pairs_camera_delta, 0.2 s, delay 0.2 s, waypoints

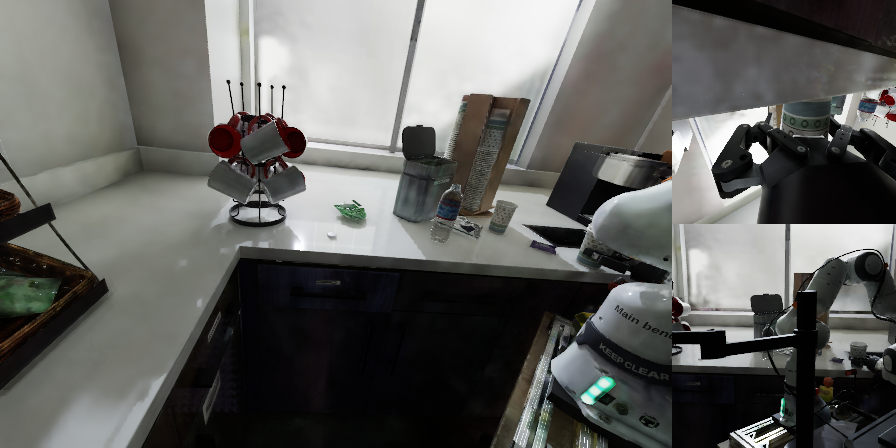R 808 76 854, -51 -42 75, -85 11 -52, 89. Camera 392, 11 -90 -42

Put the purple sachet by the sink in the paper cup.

position x=+20 y=-29 z=-51 rotation rx=-8.0 ry=+10.9 rz=+2.1 grip=-1
